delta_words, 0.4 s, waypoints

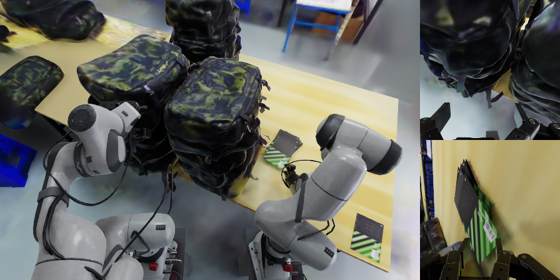R 421 1178 535, -3 57 82, -1 82 -57, 40. L -293 730 473, 3 90 44, 100 -3 0, 88. Camera 1250, -1 85 53, 100 1 0

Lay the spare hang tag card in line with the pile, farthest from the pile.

R left 7 down 32 away 14 ccw 1 tipright 1 L open 1
